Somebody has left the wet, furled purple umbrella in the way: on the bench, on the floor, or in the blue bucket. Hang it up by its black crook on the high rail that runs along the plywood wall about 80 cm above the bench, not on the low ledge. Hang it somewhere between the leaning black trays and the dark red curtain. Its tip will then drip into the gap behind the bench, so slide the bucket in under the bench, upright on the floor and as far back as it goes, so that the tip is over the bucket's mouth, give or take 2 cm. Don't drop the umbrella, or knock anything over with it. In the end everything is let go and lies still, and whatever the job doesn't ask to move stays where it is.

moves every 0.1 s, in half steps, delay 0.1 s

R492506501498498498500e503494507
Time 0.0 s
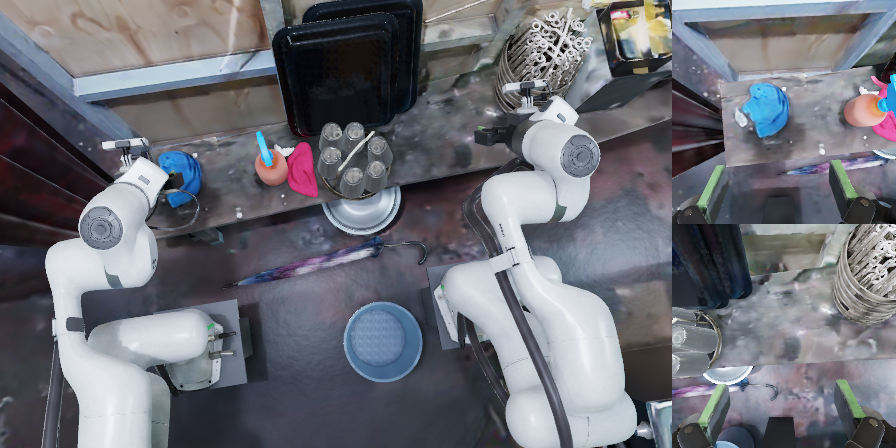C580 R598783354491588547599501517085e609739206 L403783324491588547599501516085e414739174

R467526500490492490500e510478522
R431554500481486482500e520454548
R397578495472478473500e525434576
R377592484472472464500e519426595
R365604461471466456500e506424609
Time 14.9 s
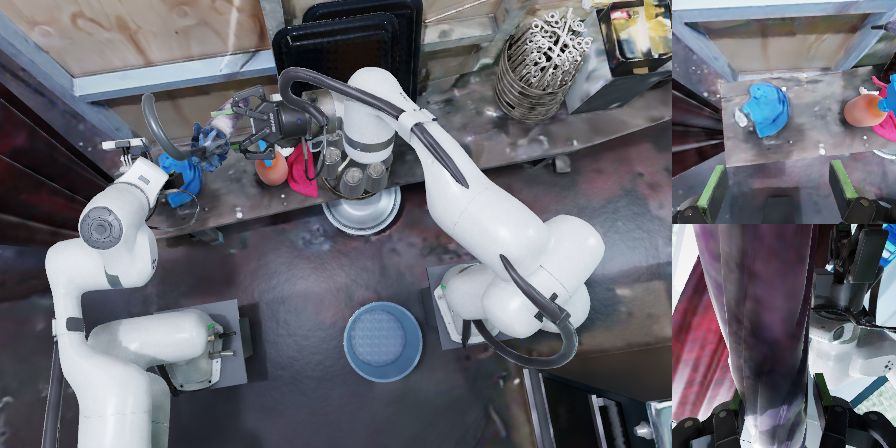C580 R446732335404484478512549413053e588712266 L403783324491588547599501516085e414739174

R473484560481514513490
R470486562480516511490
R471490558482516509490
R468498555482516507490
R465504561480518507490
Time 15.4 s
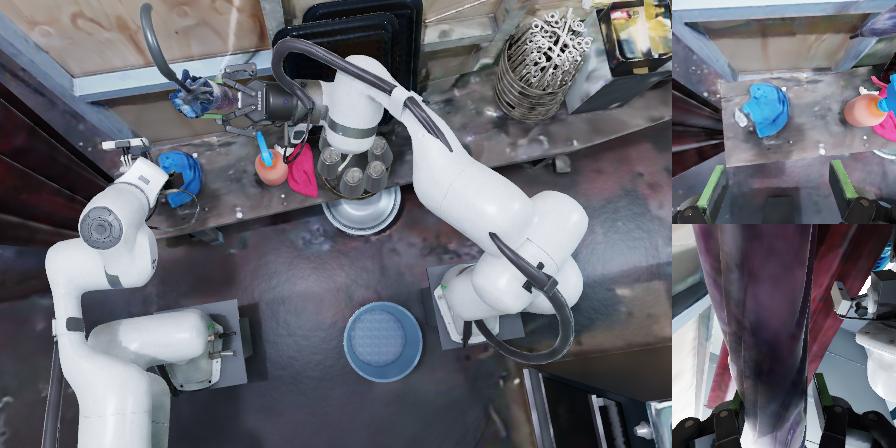C580 R440730350404473495496533406053e584713276 L403783324491588547599501516085e414739174

R461504556482518507490
R460510552483518505490
R462514550483520503490
R461514546484518501490
R475504528492510501490
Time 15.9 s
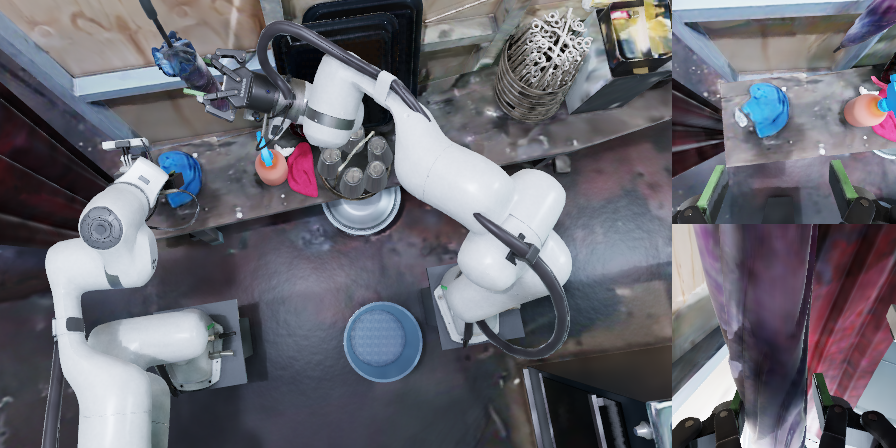C580 R430736365406471516479515403053e578717286 L403783324491588547599501516085e414739174

R482504523494510499490
R484504519492510501490
R478508518492510501490
R481506517494508501490
R487502518496508499490
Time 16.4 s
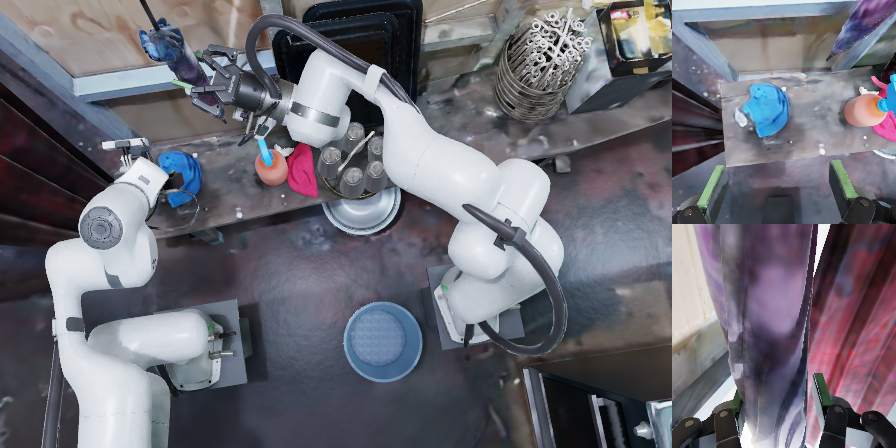C580 R426738369407474524473509404053e575719290 L403783324491588547599501516085e414739174

R488498510498506500490
R488500508496504499490
R490502512496504501490
R490500512496506501490
R490498508
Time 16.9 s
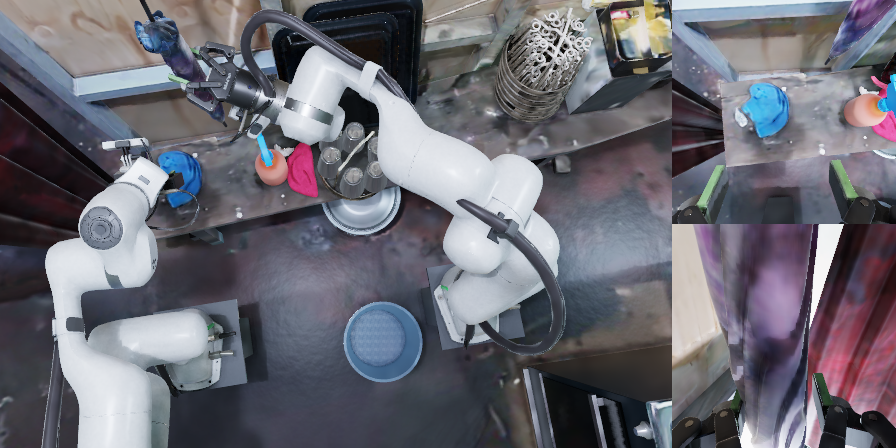C580 R423740372407476529469506405053e573720292 L403783324491588547599501516085e414739174

R493498503
R498494500
R500494500
R500494500
R500494500
R500496500
hold
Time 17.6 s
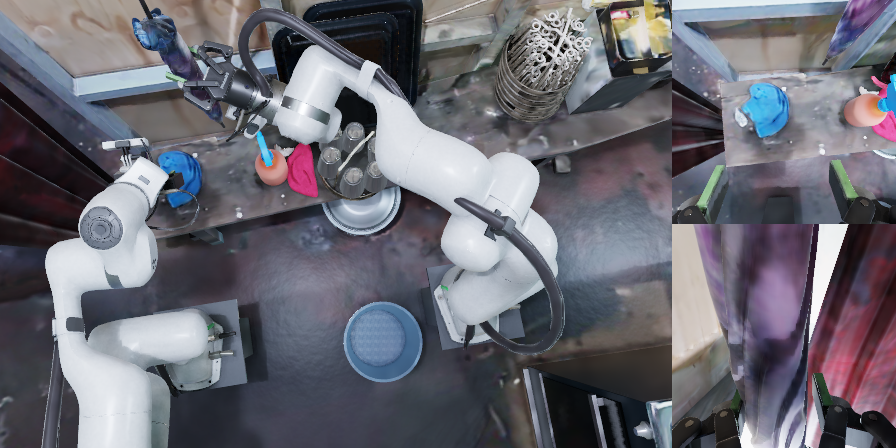C580 R422740373408476531467505406053e572721294 L403783324491588547599501516085e414739174

hold
R499496530502498498490
R497494558
R495494580503496496490
R494498554
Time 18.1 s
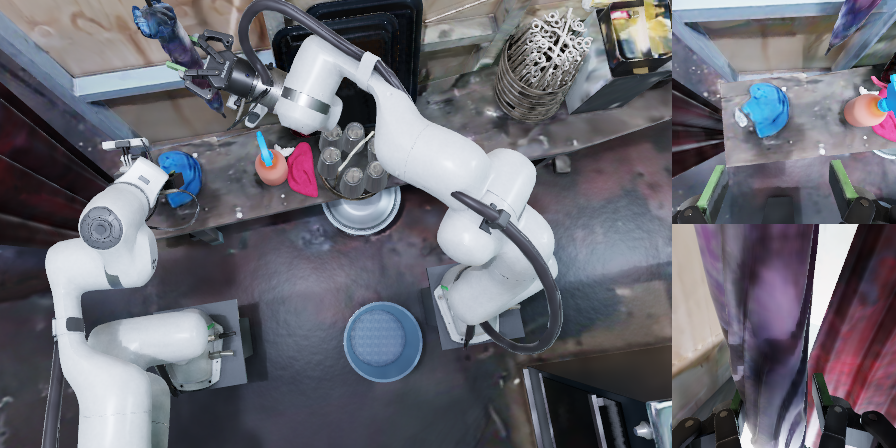C580 R423739383408476530468507406053e570724297 L403783324491588547599501516085e414739174

R490504543
R490506545
R490510555
R491510547
R491504529
